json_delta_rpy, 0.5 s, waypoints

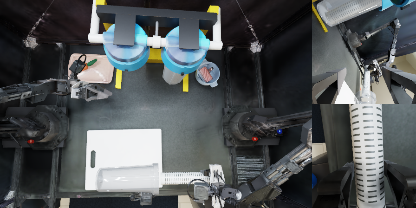R -221 -241 99, 1 26 -97, 100 2 1, 48. L 125 156 190, -14 -99 -1, -35 4 93, 60. Camera -7 0 856, 14 -5 -99, -1 -100 5

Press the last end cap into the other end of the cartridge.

{"right": {"position": {"x": -2.3, "y": 132.4, "z": -33.1}, "rotation": {"roll": 3.2, "pitch": 0.2, "yaw": -0.1}, "grip": 0.48}, "left": {"position": {"x": 0.0, "y": 0.0, "z": 0.2}, "grip": 1.00}}
